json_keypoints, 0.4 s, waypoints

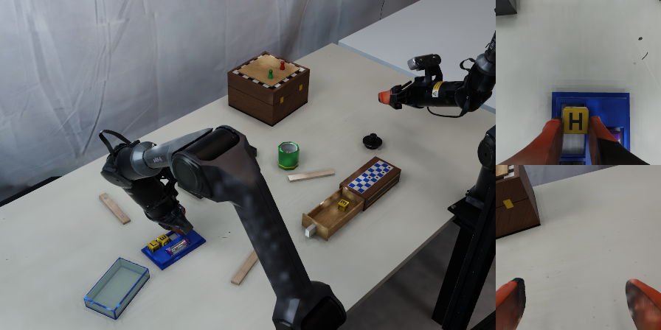R 322 -388 106, 89 -8 -45, -19 -96 -20, 71. L 400 237 38, -4 -41 -91, -100 2 3, 17. Camera -301 715 870, 56 -54 -63, -70 -72 0
{"right": {"points": [215.1, -378.6, 160.1, 330.3, -344.8, 114.8, 313.2, -432.0, 97.0]}, "left": {"points": [404.5, 286.4, 147.4, 381.8, 237.2, 38.7, 418.7, 236.6, 37.5]}}

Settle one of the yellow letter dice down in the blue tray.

{"right": {"points": [215.2, -378.5, 160.2, 330.4, -344.3, 114.9, 313.2, -432.2, 97.0]}, "left": {"points": [406.5, 286.3, 137.0, 390.5, 236.6, 28.5, 411.9, 236.1, 27.6]}}
